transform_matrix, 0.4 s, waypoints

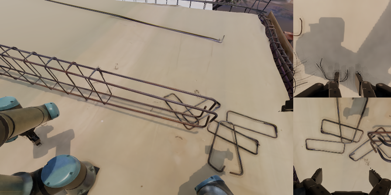R 378 -405 418, 48 2 -88, -3 100 1, 87. L 79 693 25, -21 5 -98, -25 -97 0, 33. Camera 1 -1 800, 59 19 -79, 30 -95 0
right matrix: -0.877 -0.029 0.480 0.378 -0.023 1.000 0.020 -0.405 -0.481 0.006 -0.877 0.418; gripper: 0.087
left matrix: 0.947 -0.247 -0.207 0.079 -0.241 -0.969 0.052 0.693 -0.213 0.000 -0.977 0.025; gripper: 0.033

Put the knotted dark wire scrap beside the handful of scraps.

left matrix: 0.947 -0.247 -0.205 0.079 -0.241 -0.969 0.054 0.693 -0.212 -0.002 -0.977 0.051; gripper: 0.032
